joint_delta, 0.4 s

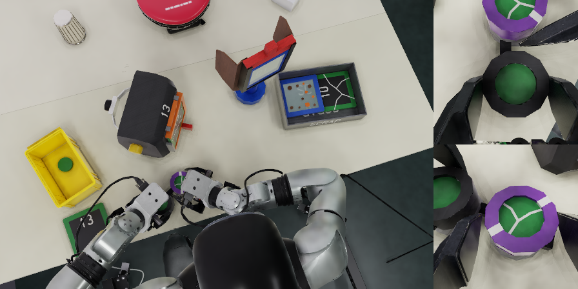R joints -46 -35 78 -20 61 19 -38, 225 65 32, 54 65 -53, 76 -64 0, 64. L joints -18 79 -39 -38 -51 41 -10, 192 129 36, 27 -48 -84, -87 -50 0, 54. Camera 81 20 955, 23 -7 -97, -28 -96 0

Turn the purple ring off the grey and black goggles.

R500500499500500500500459 L500500500500500500500458
